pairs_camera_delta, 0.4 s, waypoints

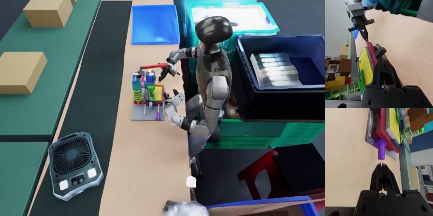R -13 -169 1298, -54 84 -5, -65 -45 -61, 0. L 29 -52 1189, -8 -39 92, 53 76 37, 0. Camera 948, 0 -61 -79

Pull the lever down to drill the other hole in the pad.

R: position x=-3 y=-8 z=+6 rotation rx=+0.5 ry=+1.5 rz=+1.1 | L: position x=+0 y=+0 z=+0
